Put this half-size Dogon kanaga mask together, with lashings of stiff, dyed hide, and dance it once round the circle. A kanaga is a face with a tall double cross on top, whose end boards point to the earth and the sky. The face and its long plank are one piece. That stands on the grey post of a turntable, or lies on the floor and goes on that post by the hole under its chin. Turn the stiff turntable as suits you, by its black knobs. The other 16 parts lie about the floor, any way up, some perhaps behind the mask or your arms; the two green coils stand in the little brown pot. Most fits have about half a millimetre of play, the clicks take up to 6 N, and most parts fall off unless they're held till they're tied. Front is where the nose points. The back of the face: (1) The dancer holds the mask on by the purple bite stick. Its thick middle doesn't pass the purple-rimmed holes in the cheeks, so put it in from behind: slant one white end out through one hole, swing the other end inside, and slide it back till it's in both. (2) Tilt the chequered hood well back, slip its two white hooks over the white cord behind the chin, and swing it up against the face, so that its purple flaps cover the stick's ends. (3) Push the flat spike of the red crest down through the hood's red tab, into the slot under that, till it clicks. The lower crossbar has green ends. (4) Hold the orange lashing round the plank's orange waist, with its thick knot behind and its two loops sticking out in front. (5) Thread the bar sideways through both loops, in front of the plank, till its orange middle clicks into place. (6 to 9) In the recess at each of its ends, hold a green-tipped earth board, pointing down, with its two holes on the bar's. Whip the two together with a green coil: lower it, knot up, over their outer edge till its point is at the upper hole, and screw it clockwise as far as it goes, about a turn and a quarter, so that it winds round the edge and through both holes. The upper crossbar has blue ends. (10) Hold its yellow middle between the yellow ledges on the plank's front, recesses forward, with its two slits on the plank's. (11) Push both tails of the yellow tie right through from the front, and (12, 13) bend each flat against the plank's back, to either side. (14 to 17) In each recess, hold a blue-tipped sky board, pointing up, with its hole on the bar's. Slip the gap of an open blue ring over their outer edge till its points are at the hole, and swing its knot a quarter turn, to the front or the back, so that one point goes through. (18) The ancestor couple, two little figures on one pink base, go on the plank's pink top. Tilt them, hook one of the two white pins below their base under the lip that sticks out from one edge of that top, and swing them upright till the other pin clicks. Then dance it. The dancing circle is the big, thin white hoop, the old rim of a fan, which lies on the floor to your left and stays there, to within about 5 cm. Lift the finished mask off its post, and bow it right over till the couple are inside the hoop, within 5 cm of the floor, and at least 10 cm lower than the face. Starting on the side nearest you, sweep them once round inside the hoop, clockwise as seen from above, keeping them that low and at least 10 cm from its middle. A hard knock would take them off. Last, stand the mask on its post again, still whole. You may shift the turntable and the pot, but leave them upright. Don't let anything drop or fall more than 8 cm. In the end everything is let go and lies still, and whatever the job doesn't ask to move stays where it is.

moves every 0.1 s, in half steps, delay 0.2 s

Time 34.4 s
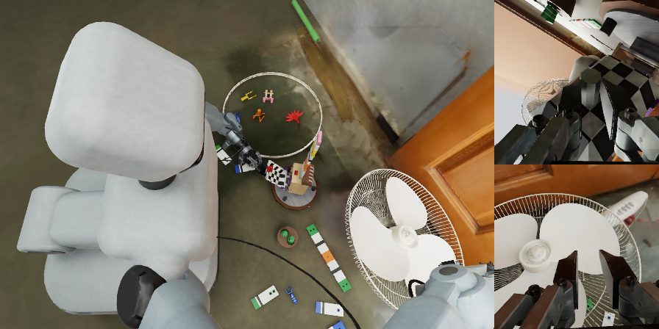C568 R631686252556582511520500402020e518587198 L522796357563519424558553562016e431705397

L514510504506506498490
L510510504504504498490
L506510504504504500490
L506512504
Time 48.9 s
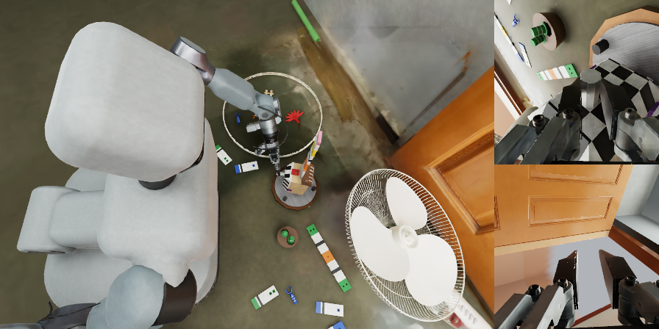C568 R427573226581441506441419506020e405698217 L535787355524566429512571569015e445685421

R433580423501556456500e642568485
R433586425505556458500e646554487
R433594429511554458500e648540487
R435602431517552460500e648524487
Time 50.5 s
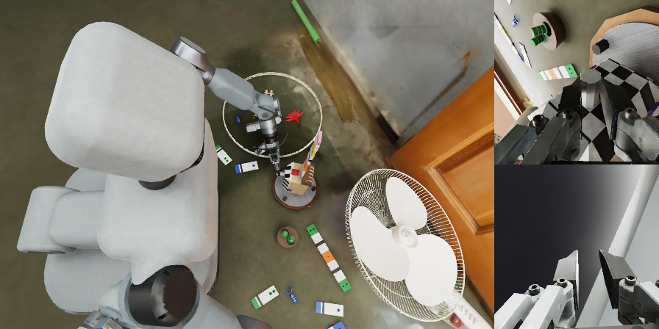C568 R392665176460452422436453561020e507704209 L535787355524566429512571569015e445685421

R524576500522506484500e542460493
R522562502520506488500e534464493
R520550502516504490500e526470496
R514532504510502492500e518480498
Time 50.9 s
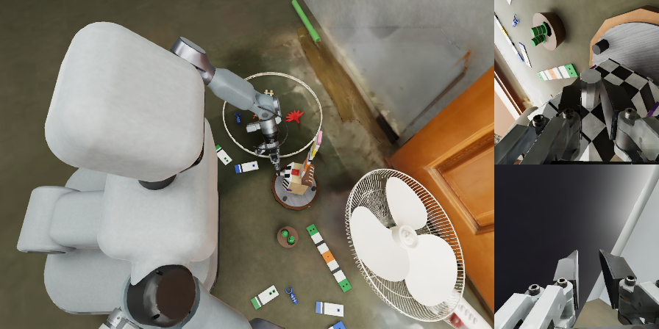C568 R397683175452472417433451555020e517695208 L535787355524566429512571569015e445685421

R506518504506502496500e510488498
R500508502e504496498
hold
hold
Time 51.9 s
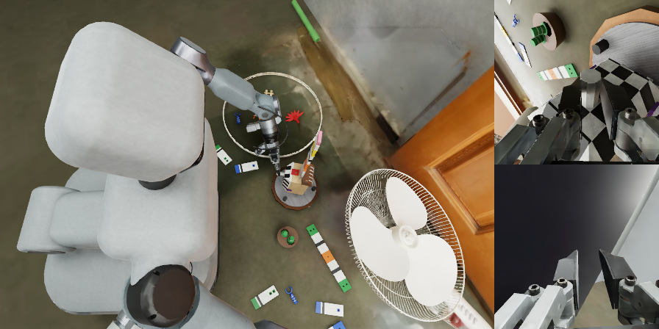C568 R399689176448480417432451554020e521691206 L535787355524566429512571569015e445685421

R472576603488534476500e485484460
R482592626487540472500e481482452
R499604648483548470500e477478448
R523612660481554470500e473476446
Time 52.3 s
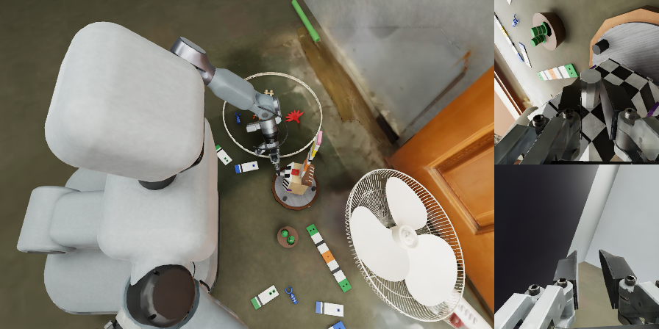C568 R393701194430482431440464571020e518688200 L535787355524566429512571569015e445685421

R553616667481558470500e471472445
R587614668483562470500e467470445
R621606662483564470500e465468445
R649594645483564470500e465466449
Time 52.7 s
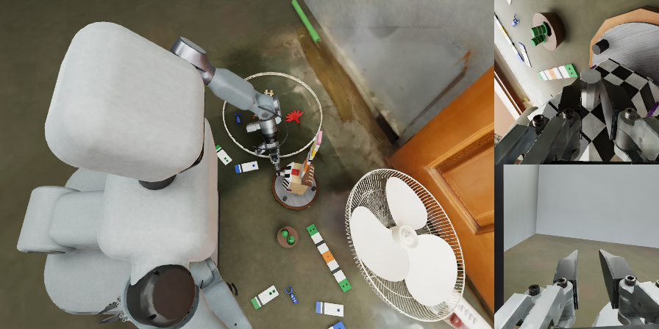C568 R400722228406492466468484593020e513682188 L535787355524566429512571569015e445685421

R670582625485564472500e465466453
R682564601490562474500e467466457
R683546577492556476500e469468463
R671528553496548480500e471474471
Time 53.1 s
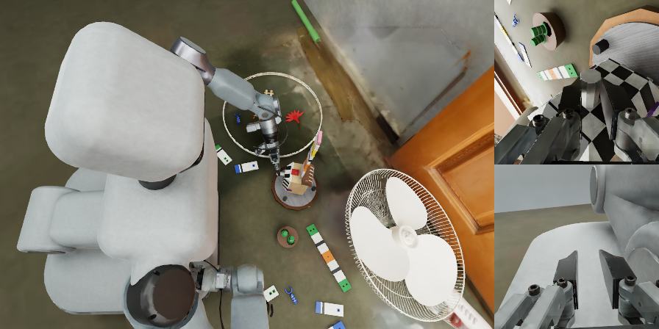C568 R431739257401509512512497599020e506676178 L535787355524566429512571569015e445685421

R647518533496540484500e476478476
R610510518498530488500e482484482
R564504509498518492500e488490490
R526500502500506498500e496496496
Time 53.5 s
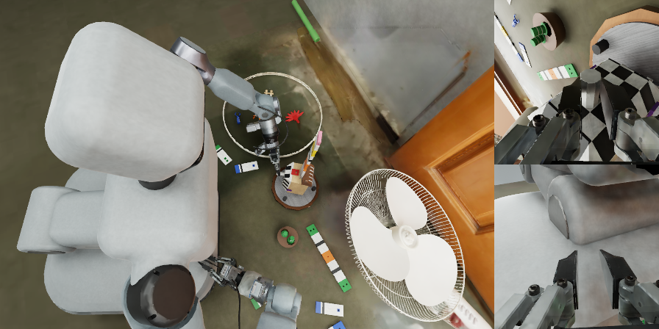C568 R464744267412522543543496590020e501670172 L535787355524566429512571569015e445685421

R504500500
hold
hold
hold
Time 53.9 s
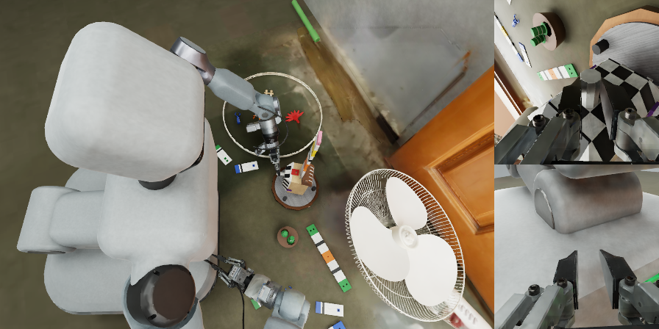C568 R470744267415524547547495588020e500669171 L535787355524566429512571569015e445685421

R504508500496502498500e498500500
R516528496486502492500e500500500
R536556491474504486500e502502502
R558580485466508479500e504504504
R584600478457512471500e504506504
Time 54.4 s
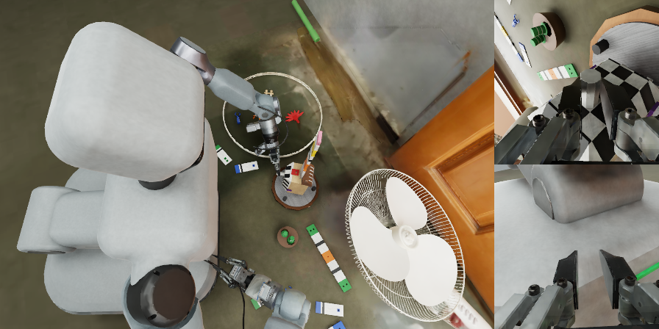C568 R472749267416531545548500588020e500670171 L535787355524566429512571569015e445685421

R609612468451518465500e506506506
R635618458447522457500e506506508
R659614443447526451500e506508508
R679600437451528447500e508508508
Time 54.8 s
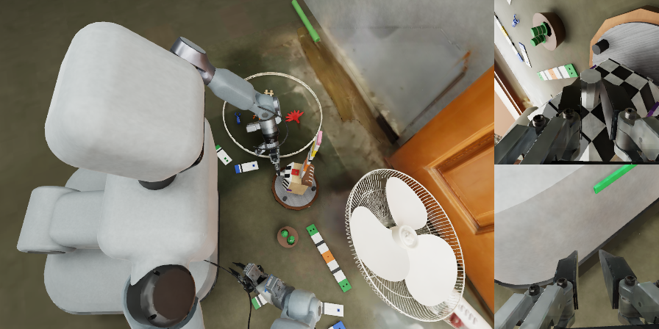C568 R491771260432563537558516580020e501671172 L535787355524566429512571569015e445685421

R689580425453528447500e508508508
R687556421459528447500e508508508
R675532425465526449500e504506506
R647512431471520459500e504506506
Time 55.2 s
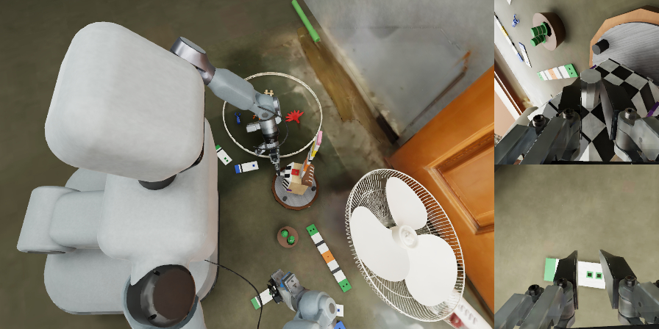C568 R529791245469594517579515560020e502672174 L535787355524566429512571569015e445685421

R611500450479516468500e504504506
R567498469488510480500e502502502
R524498490496504492500e500500500
R506498500
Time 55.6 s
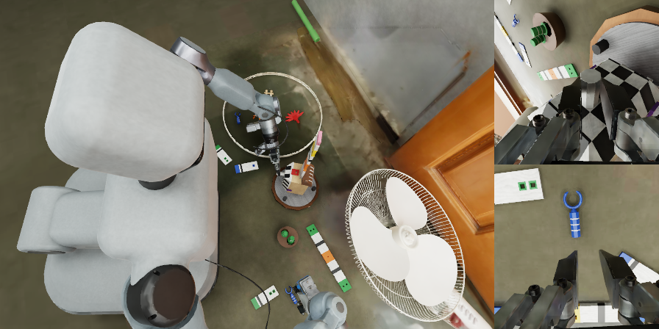C568 R556794232498600501588501547020e503673175 L535787355524566429512571569015e445685421

hold
hold
hold
R501488528500500500480
R501476554500500500480
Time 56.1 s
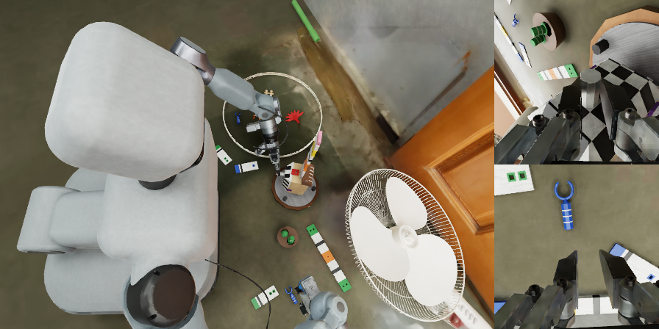C568 R558794231500600500589500546020e504673175 L535787355524566429512571569015e445685421

R501468572502498500489
R499470570504496498500e496536520
R499472572506494496500e488544518
R489478574508496498500
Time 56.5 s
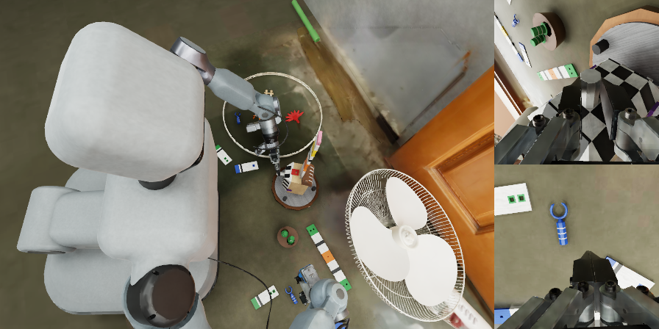C568 R558789241500600500589500546000e506675178 L535787355524566429512571569015e445685421

R491480574510490492500
R491482572514484488500
R485486566514484490500e470532505
R483490566516482490500e464538505
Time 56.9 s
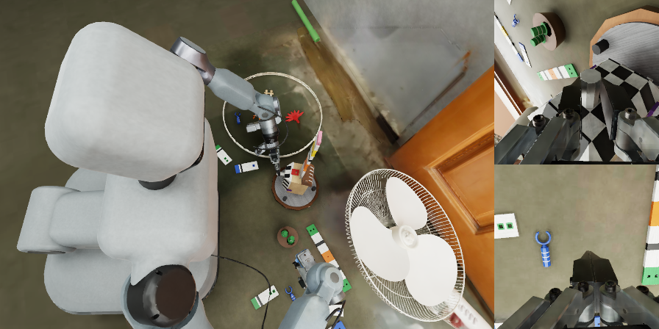C568 R558784255505600506586492551000e504681180 L535787355524566429512571569015e445685421

R479492576518482488500
R483490566514484488500
R479492568516484490500
R477498570516482490500
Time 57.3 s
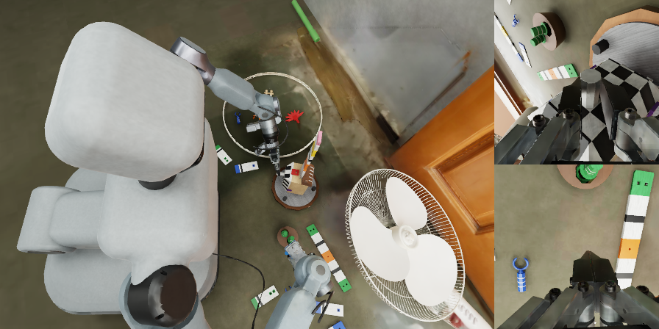C568 R556782269513598517578479559000e500686181 L535787355524566429512571569015e445685421

R473502564514484490500e482522508
R473502564514484490500e482524508
R473502568516482490500
R479502564514484490500
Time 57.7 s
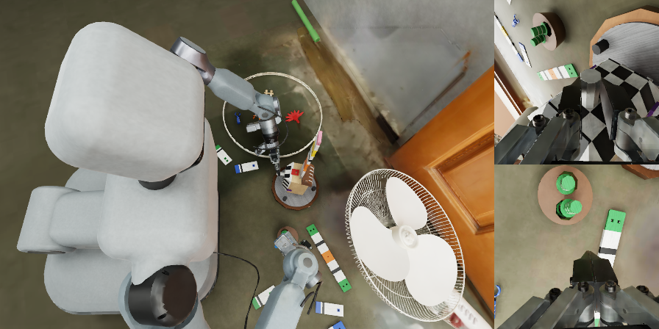C568 R552781282519594529568466565000e497689182 L535787355524566429512571569015e445685421

R473508562514484490500
R471508569516482488500
R469510563514484490500
R471512563514484492500
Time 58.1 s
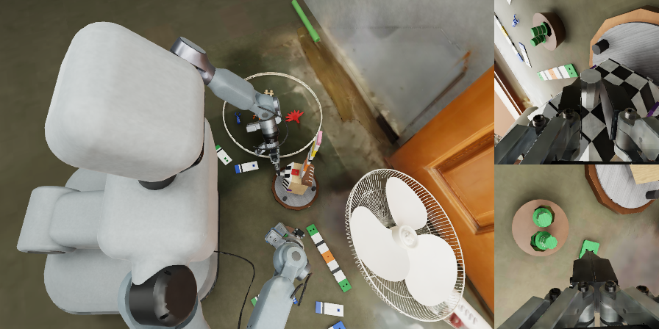C568 R549781296523588542556453568000e495693184 L535787355524566429512571569015e445685421

R473516564514484490500
R475516560512484490500
R471518561512484492500
R475518564514484490500
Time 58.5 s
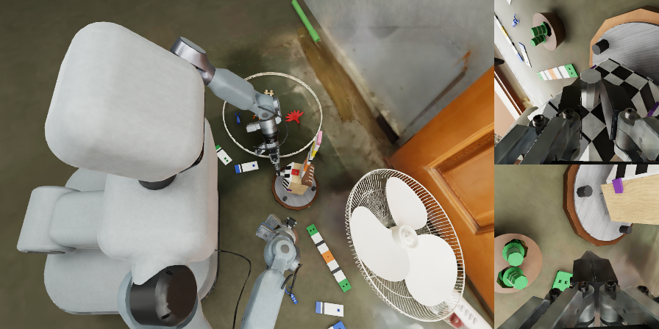C568 R544782310525580554544441568000e494697188 L535787355524566429512571569015e445685421

R473520562514484490500
R473522560512484490500
R475522562512484490500
R475520560512486492500
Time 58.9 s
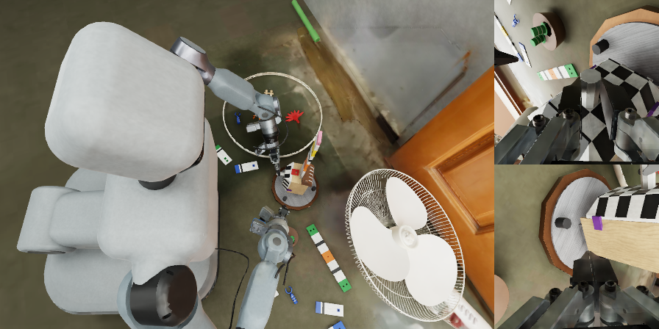C568 R540784324525572565530430565000e495701193 L535787355524566429512571569015e445685421

R483518534506492496500
R486516526504492496500
R491512530506492494500
R489512530506492496500
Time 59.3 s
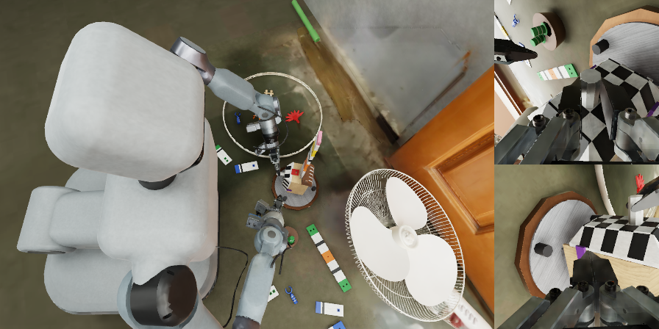C568 R536787334523565572521424562000e495705198 L535787355524566429512571569015e445685421

R488512522504494496500
R490512518502494498500
R490510516502496498500
R494508514502496498500
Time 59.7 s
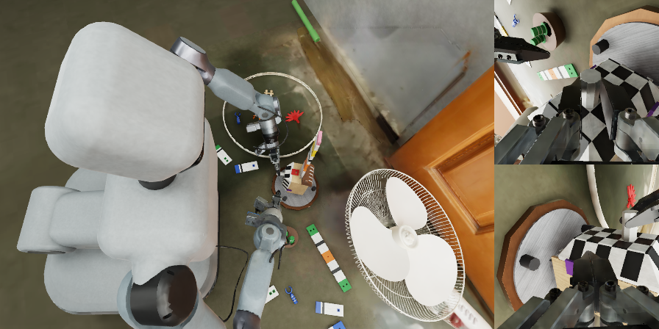C568 R535788340522561576515421560000e496707202 L535787355524566429512571569015e445685421

R494506512502496498500
R494508512502496498500
R494506512502496498500
R496506506
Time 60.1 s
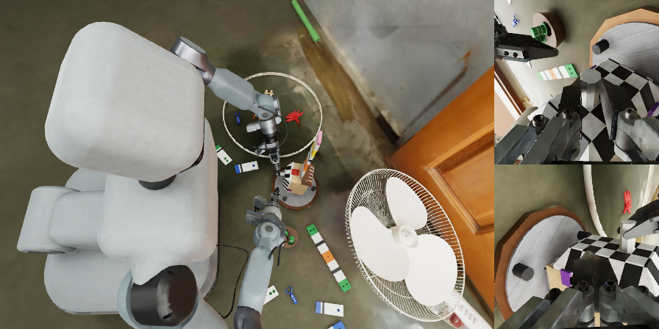C568 R534789343521559578512420558000e496708204 L535787355524566429512571569015e445685421

R498504502
hold
hold
hold
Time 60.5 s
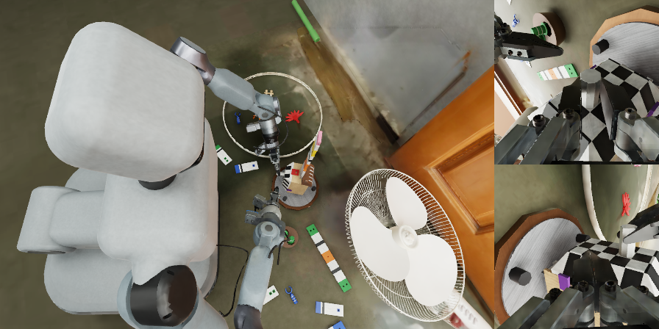C568 R533789344521559578511419558000e496708205 L535787355524566429512571569015e445685421

hold
R504512514
R511520528500500502500
R513522532
R514522524
R512518518498502502500
R512514514
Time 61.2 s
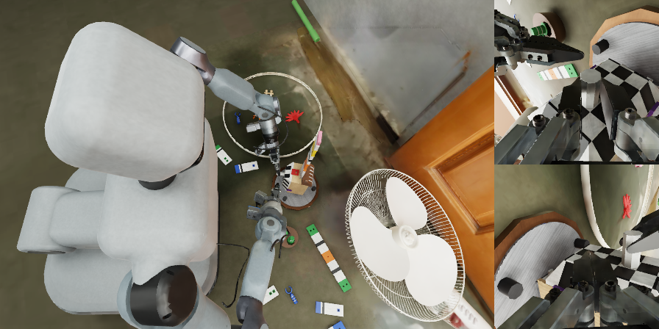C568 R535792350520559578511419558000e498710211 L535787355524566429512571569015e445685421

R512510512
R512508510
R512506508
R512504504
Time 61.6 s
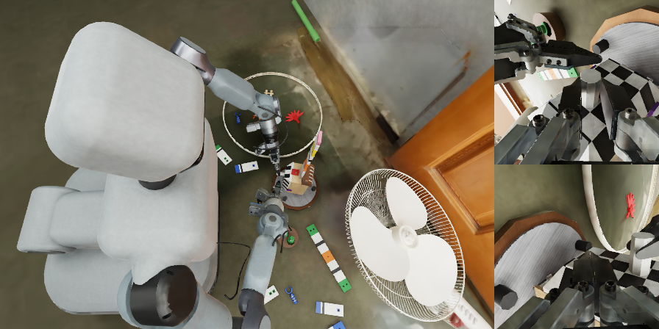C568 R537795353520560578512420559000e499712215 L535787355524566429512571569015e445685421

R514502500
R514500498
R514498498
R510498500
